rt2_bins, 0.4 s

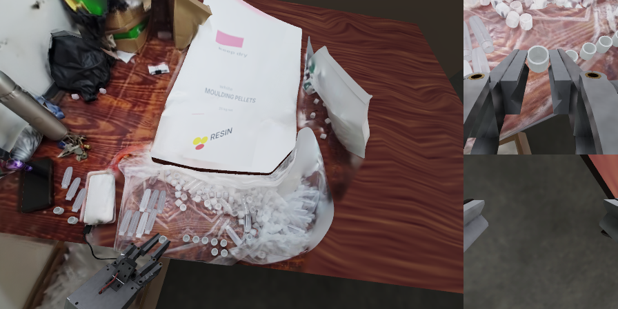R 312 -481 148, 29 -4 -96, 60 -77 21, 83. L 577 -5 77, 60 -42 -68, -57 -82 0, 17. Camera 527 -132 651, 46 -12 -88, -8 -99 9

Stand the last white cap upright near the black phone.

0 128 128 128 128 128 128 0 146 213 133 127 128 177 220
